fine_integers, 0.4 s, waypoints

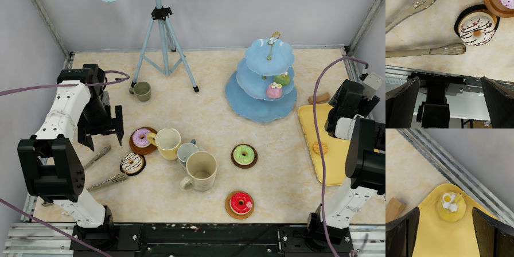R 424 -486 93, 67 -64 -38, -69 -73 1, 66. L 249 308 144, -5 0 -100, 22 -98 -1, 79. Camera -172 9 979, 49 4 -87, 1 -100 -4
42393,-48623,9274,21443,-8503,14402,6638,24858,30817,14448,-31131,-3439,849,7925

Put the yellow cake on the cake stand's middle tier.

41853,-49526,7969,21227,-8722,14114,6602,24919,30845,14487,-31051,-3397,817,7968
